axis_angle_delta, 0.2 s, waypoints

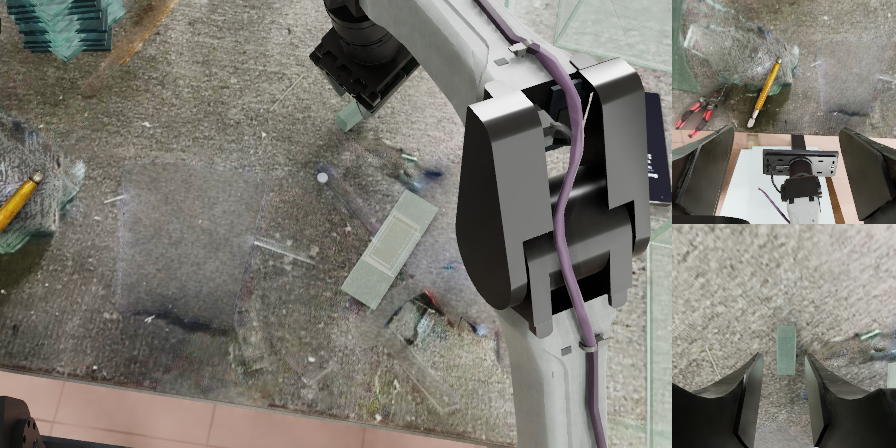R 420 -20 38, 27 -21 -94, -62 -78 -1, 35. L 272 278 296, 43 1 -90, 1 -100 -1, 87. Camera 1 2 699, 38 -2 -93, 13 -99 8

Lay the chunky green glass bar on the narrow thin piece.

right position: -0.4 -0.2 -1.7; rotation: 0.19 0.79 0.58 0.7; gripper: 3.5
left position: 0.0 0.0 0.0
